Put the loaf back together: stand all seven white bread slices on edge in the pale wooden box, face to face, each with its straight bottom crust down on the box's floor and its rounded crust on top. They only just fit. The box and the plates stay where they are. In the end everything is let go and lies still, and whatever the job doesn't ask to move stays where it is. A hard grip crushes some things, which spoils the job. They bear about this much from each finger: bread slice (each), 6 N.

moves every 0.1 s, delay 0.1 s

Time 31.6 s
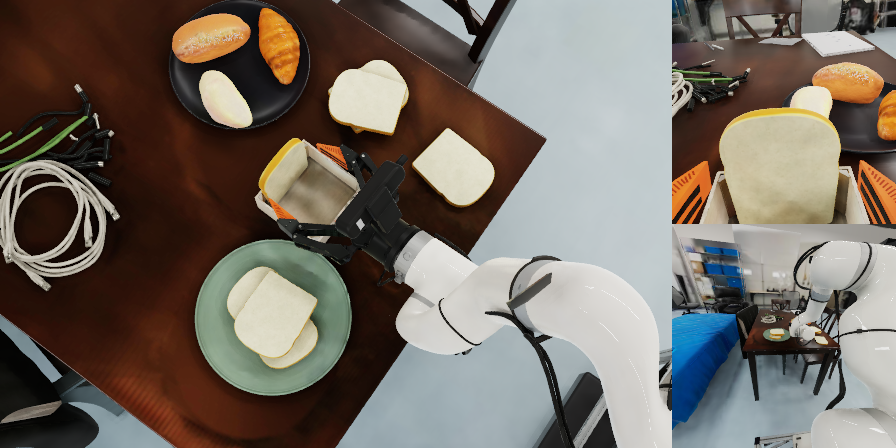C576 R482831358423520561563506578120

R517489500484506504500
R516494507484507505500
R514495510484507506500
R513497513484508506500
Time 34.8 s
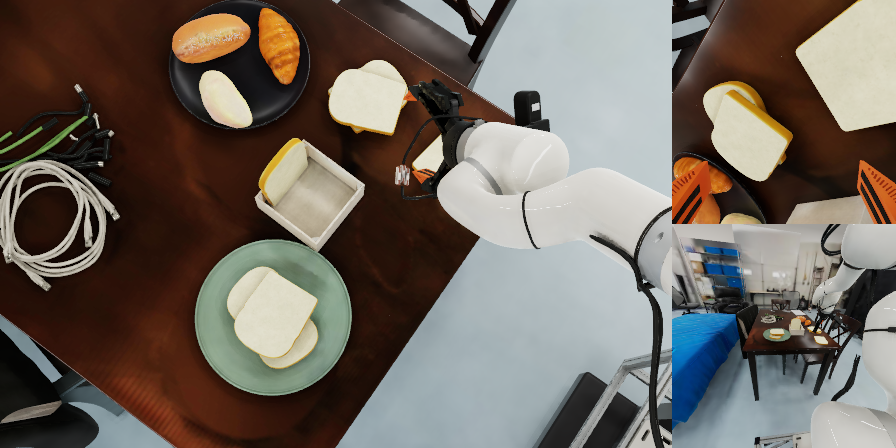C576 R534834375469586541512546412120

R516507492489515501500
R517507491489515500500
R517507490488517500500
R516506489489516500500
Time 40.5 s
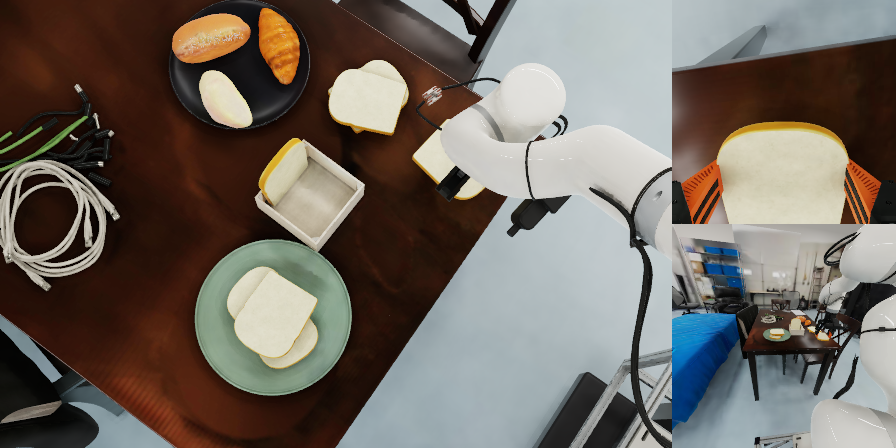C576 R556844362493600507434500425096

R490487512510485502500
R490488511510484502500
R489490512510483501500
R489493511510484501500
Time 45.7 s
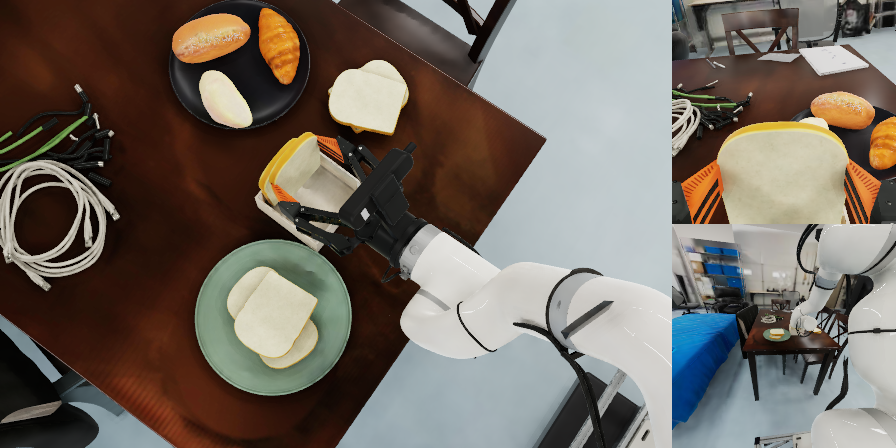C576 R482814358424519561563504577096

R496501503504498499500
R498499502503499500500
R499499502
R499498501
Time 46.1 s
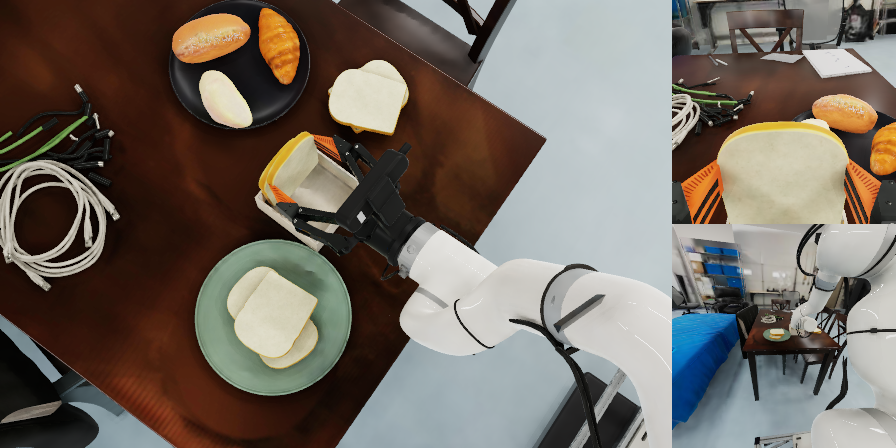C576 R481815358423519561562501579096

R499498501
R499497501
R499497501
R500498501
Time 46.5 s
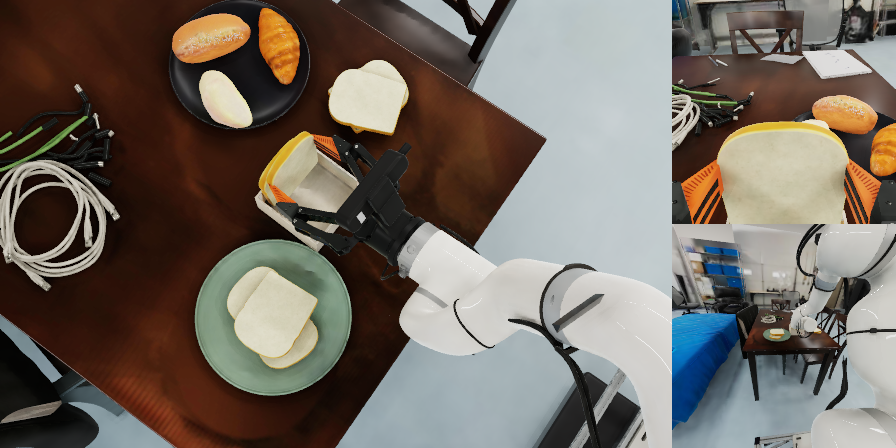C576 R481815358423518561562500579096

hold
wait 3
R499514500
R499525501
R500528500
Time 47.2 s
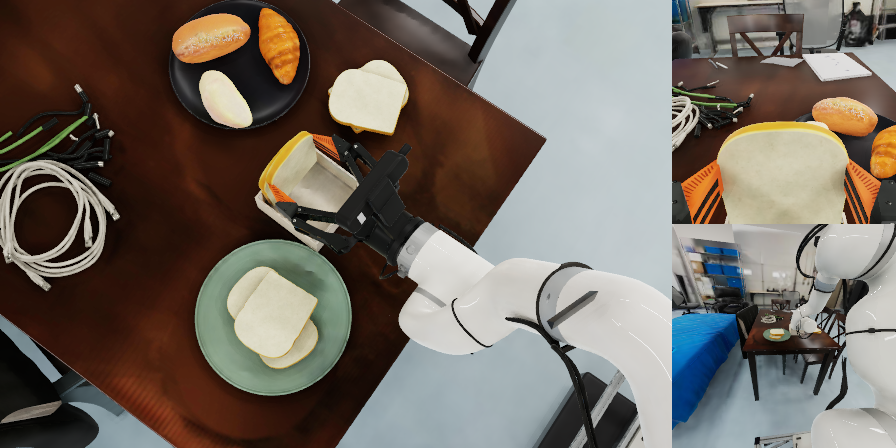C576 R481818358422517561562500579096

R500521501
R499517501
R499515501
R499511501
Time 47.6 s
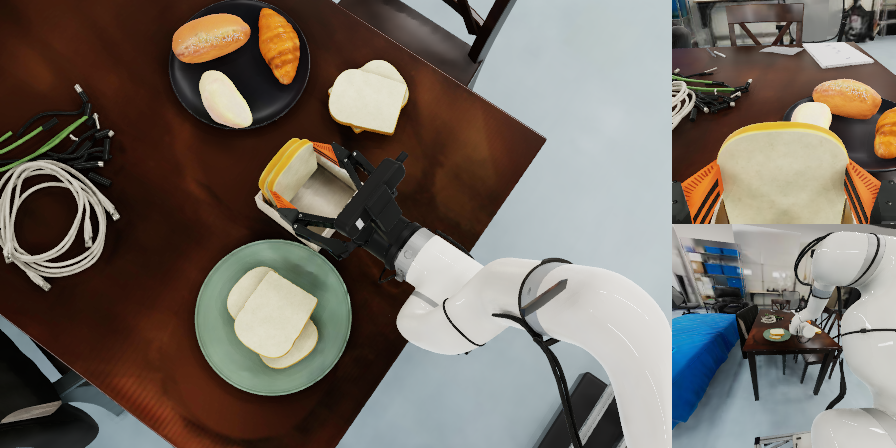C576 R480826359422518561562500579096

R499509501
R499507501
R500506500
R499505501
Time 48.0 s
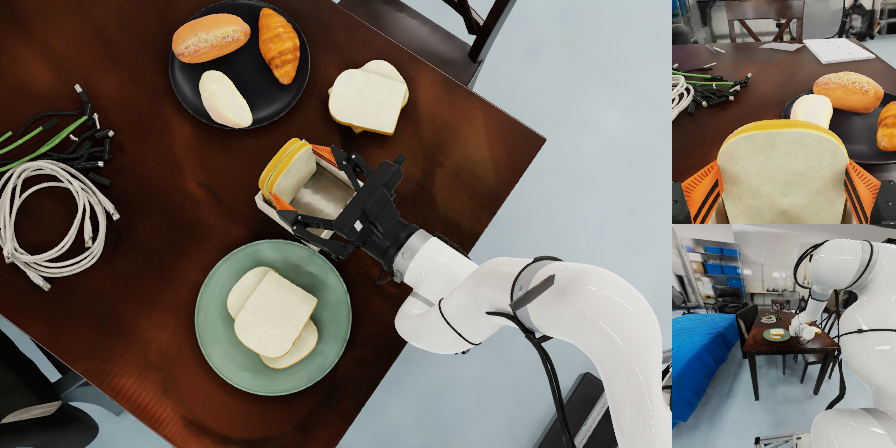C576 R480830359422518561562500579096

R499505501
R499505501
R499503501
R499502501500500500506
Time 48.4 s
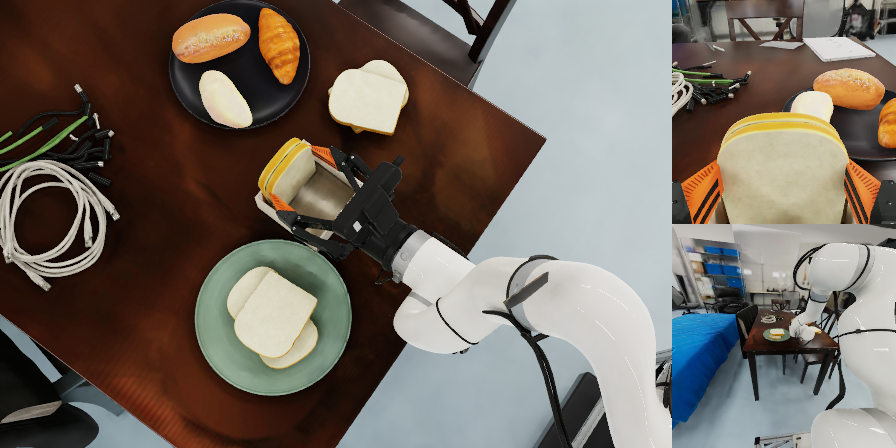C576 R480832359422517561562500579096

R500501501500500500506
R500501500500500500522
R500501500500500500519
R500501500500500500512
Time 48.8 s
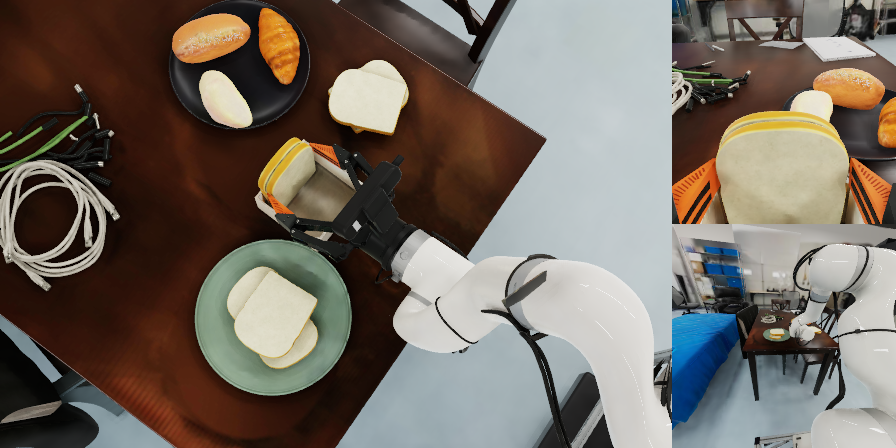C576 R480832360422517561562500579112

hold
hold
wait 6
R505498496
R510496492
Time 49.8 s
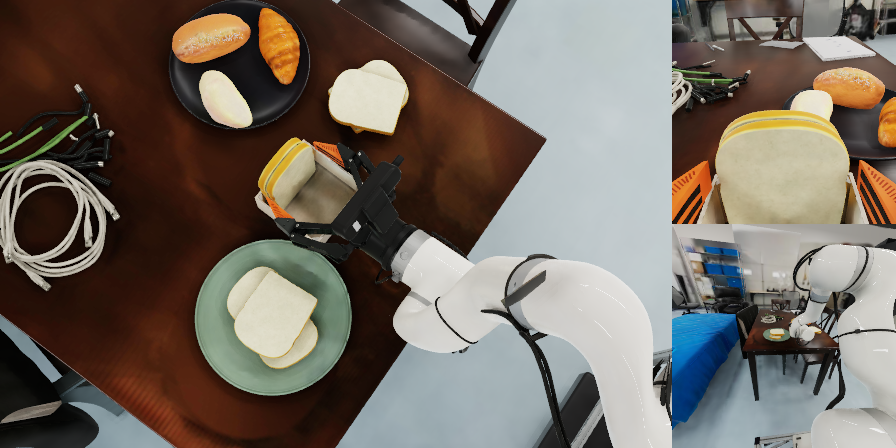C576 R480832359422517561562500579119

R515493489498500495500
R517493489496501489500
R517492493495502486500
R516494495494501484500
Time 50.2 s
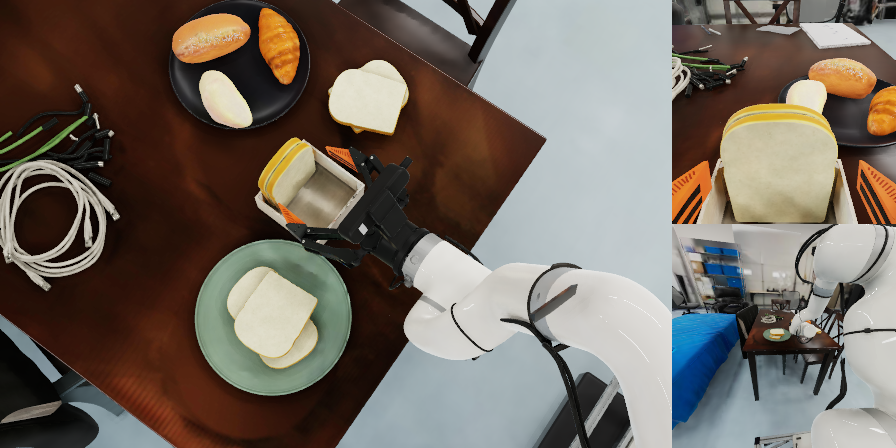C576 R486830356425527561562496578119

R516494501493501483500
R515492507494501483500
R514493514494500484500
R514494517493500485500
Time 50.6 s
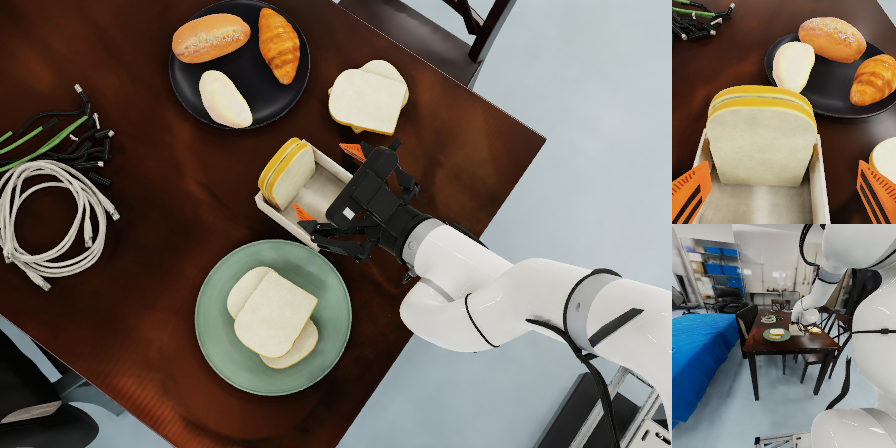C576 R492829357436550558561487578119

R516495523492499485500
R515496525492498485500
R517499530491497485500
R517500531491495486500
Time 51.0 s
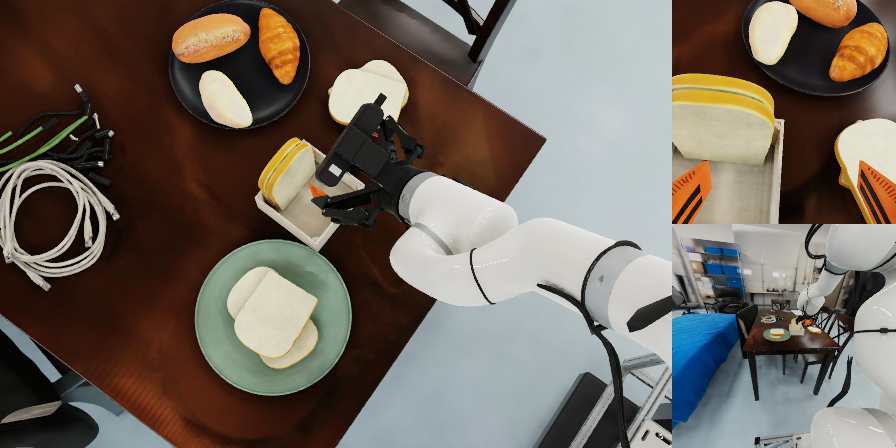C576 R500829366449570549555483582119

R509497522494497493500
R510501521494497495500
R515507523491494492500
R515505525492496493500
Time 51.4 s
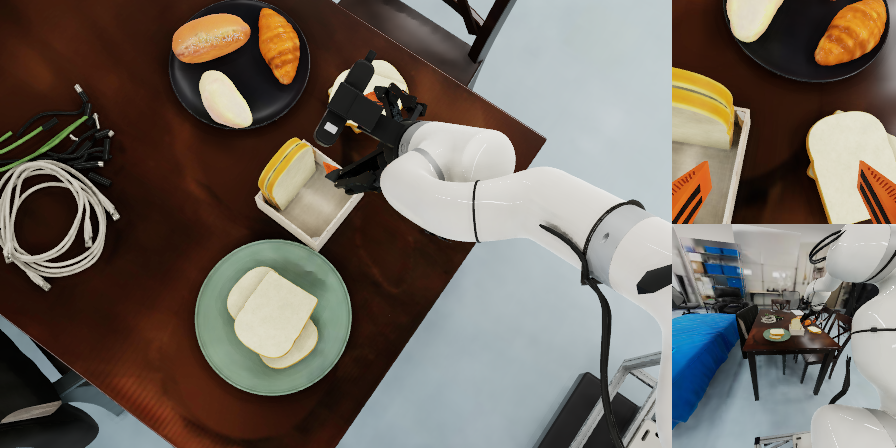C576 R505830375456581538547485587119

R512505525493495494500
R514508525492493494500
R514508526492495495500
R507504515495497498500
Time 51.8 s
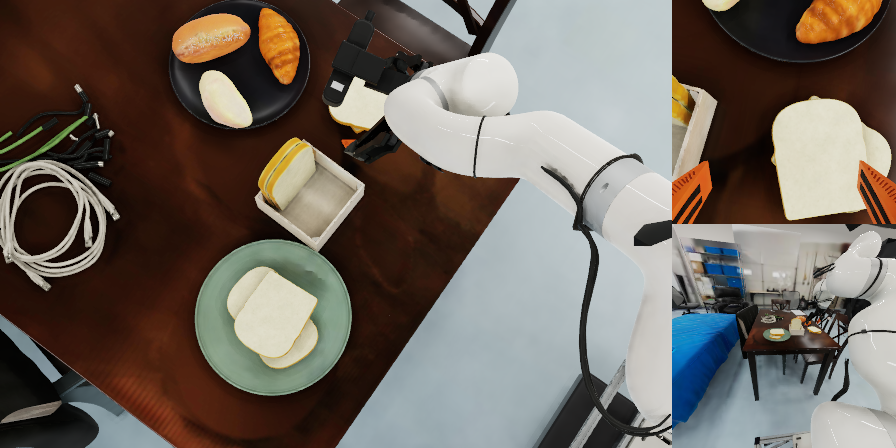C576 R511834386461589525538491592119

R505505510497497499500
R508508507496496498500
R509509508495496498500
R506506507496497498500
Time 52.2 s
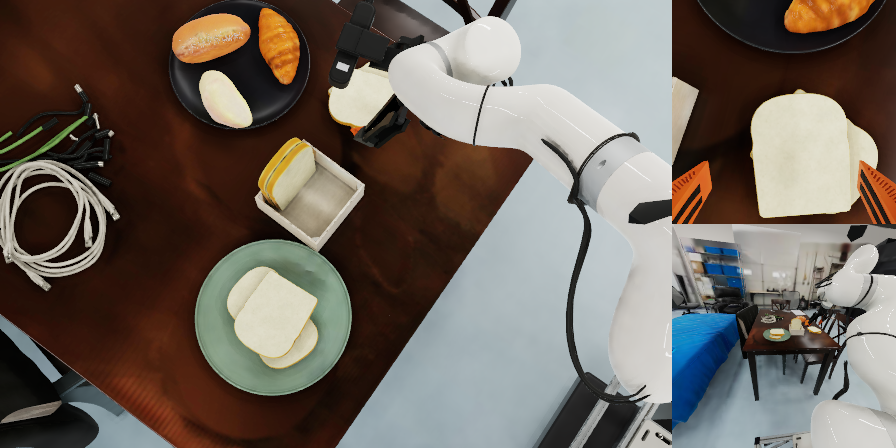C576 R514836391462591519533494594119

R505505506497498499500
R504504503497498499500
R504504502497499499500
R503503501498499499500
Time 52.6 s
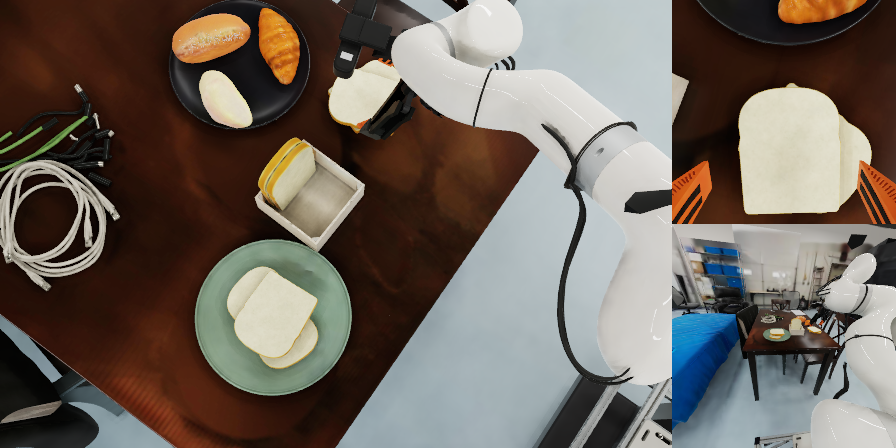C576 R516838394463592514530497595119

R504503501498498499500
R505503501498498499500
R504504501
R502502499
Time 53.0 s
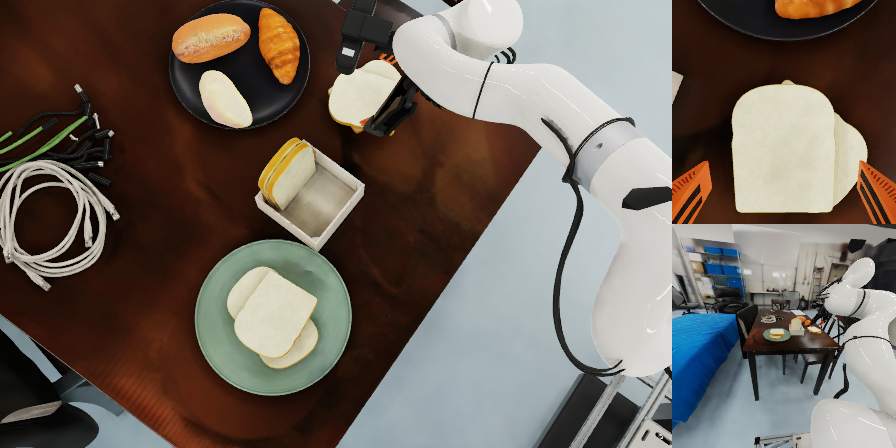C576 R517839395464592512528498596119

R501501498
R501500497
R502501497
R502501497
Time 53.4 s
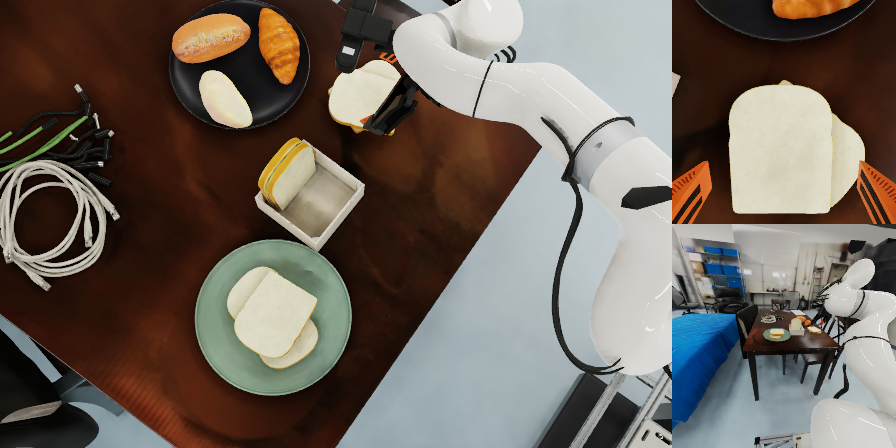C576 R517840396464592512528498596119

R502501497
R501500497
hold
hold
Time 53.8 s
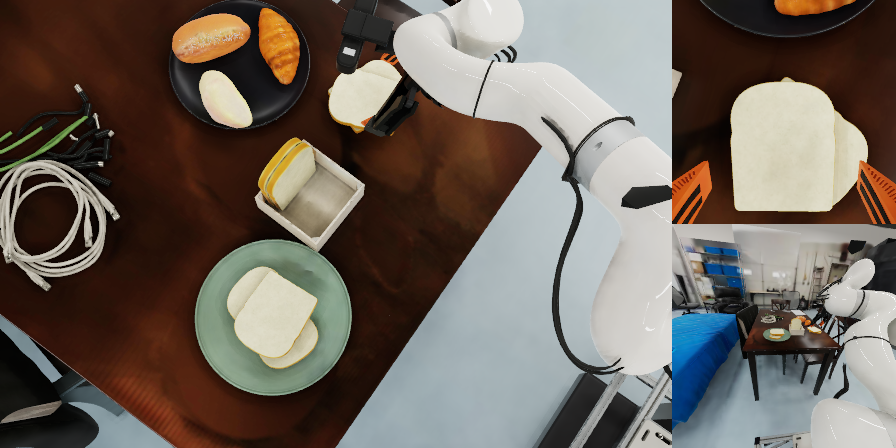C576 R517840395464593511528499596119

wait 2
R490511503499500499494
R481523505499500499494
R484521503499500499495
R491514502
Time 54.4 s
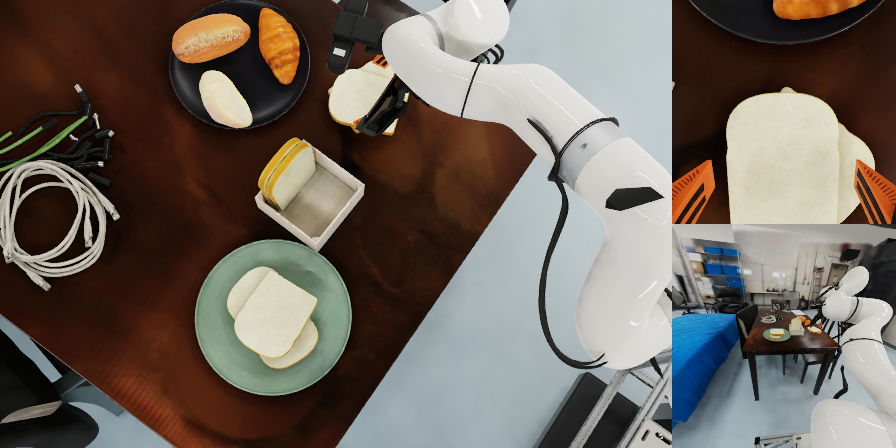C576 R514845396465593510528501596114

R492511504
R494513501
R497509500
R498504501501500500481
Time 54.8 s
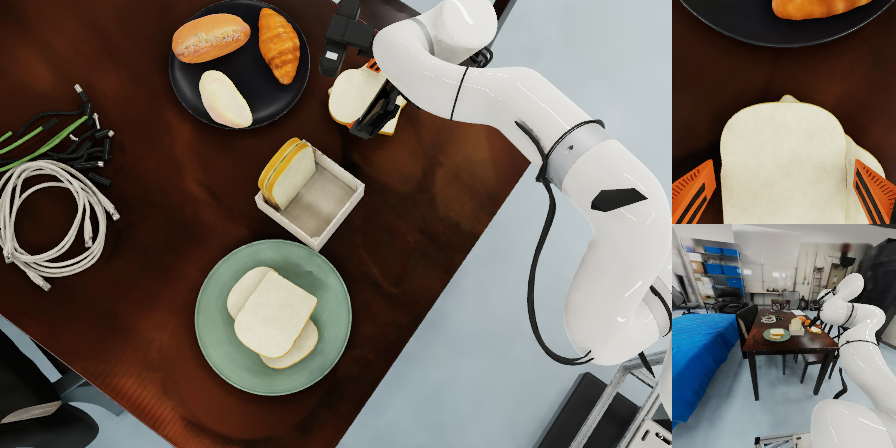C576 R512850396465593509529501596113

R498502501501500500481
R497499501501500500487
R497499501
R497500501
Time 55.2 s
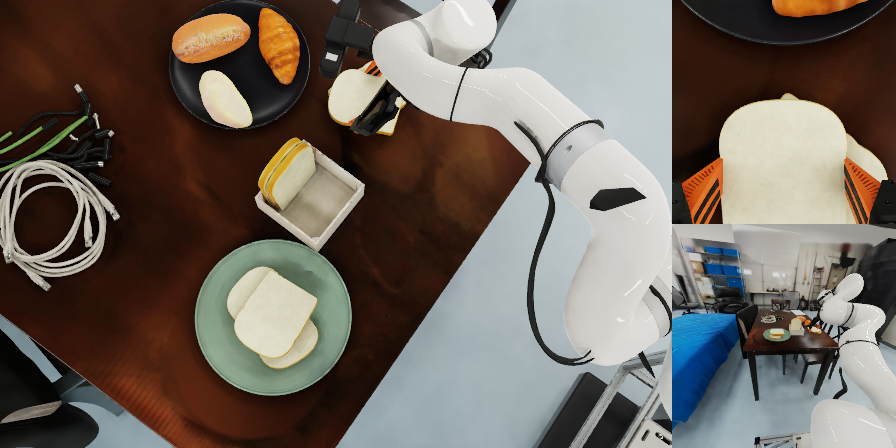C576 R512850396466593509529501596096

R498500501
R498500502
R499494501
R499488500
R500476500
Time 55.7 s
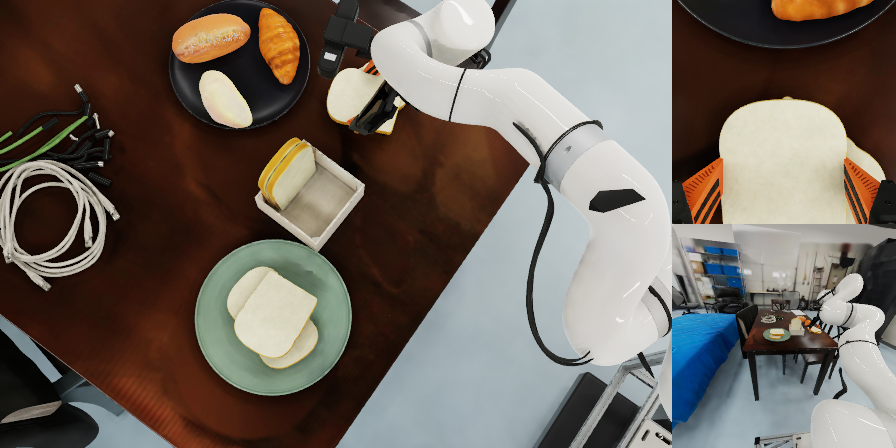C576 R511849397465593510529500596096

R500467499
R500478500
R500493500
R501502497
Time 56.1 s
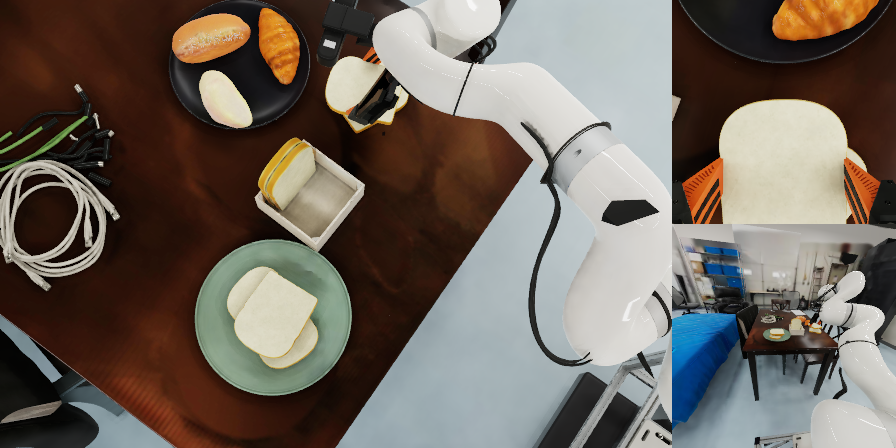C576 R511840397465593511529500596096

R501501497
R501500497
R501500498
hold
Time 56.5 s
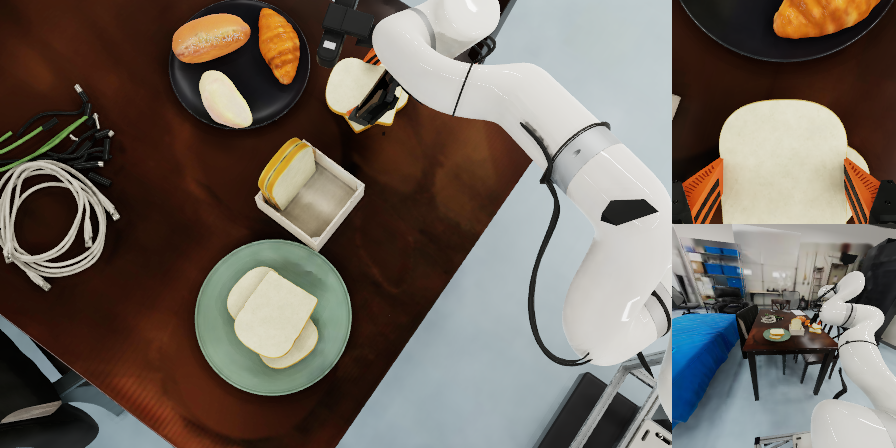C576 R511840397465593510529500596096

hold
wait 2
R511499496
R521498491499499500500
R530495490499499500500
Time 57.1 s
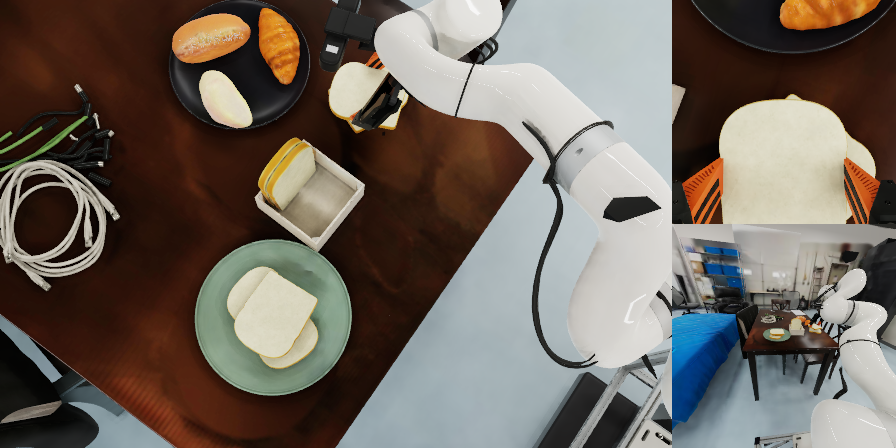C576 R513840395466594509528501596096

R534498488
R528499489499500500500
R528500487
R530502486
